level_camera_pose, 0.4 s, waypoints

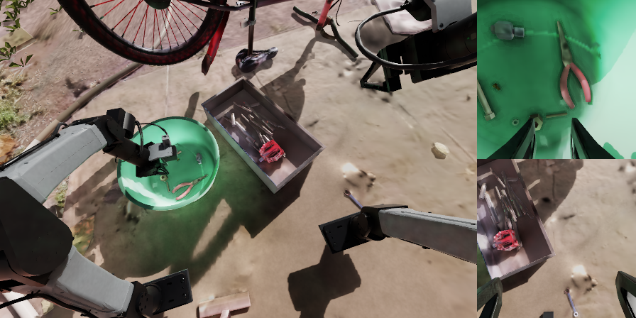R 273 266 278, -15 88 46, 95 0 30, 98. L -298 548 200, 28 96 -3, 30 -11 -95, 32. Camera 687, -7 92 38, 100 7 0
R568567319485588546595500530098 L425637300528596497530489405032

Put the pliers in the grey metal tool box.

R568566319 L423642296529595493527485405030
